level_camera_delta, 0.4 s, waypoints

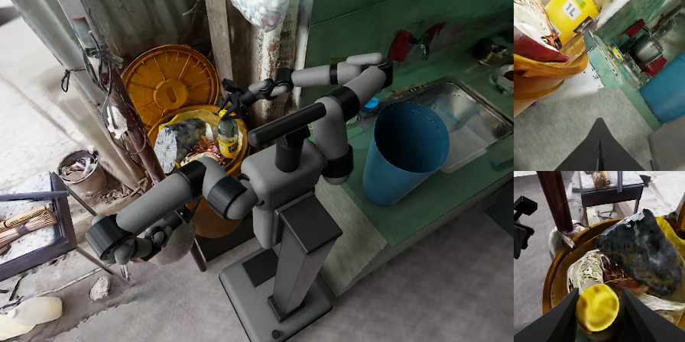R -129 800 775, -82 49 -29, -32 3 95, 34. L -221 970 525, 69 0 73, 46 -77 -44, 0. Base. Camera 991, -1 83 55, 100 1 0

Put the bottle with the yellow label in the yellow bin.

R497500503502500502466 L500500500
